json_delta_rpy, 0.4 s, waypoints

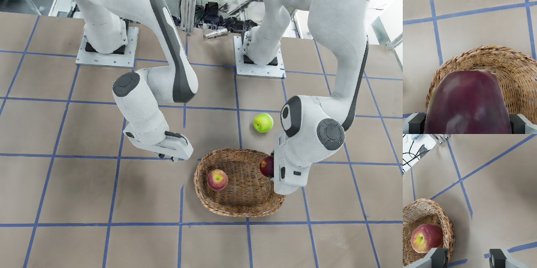R 599 -53 170, 33 33 -89, -32 -84 -43, 38. L 617 302 158, 0 -3 -100, 99 -14 0, 69. Camera 809 -25 847, -40 11 -91, 0 99 12

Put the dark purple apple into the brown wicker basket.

{"right": {"position": {"x": 0.1, "y": 0.0, "z": 0.0}, "grip": 0.51}, "left": {"position": {"x": 31.3, "y": -71.8, "z": -10.8}, "rotation": {"roll": 1.7, "pitch": 0.3, "yaw": 6.7}, "grip": 0.82}}
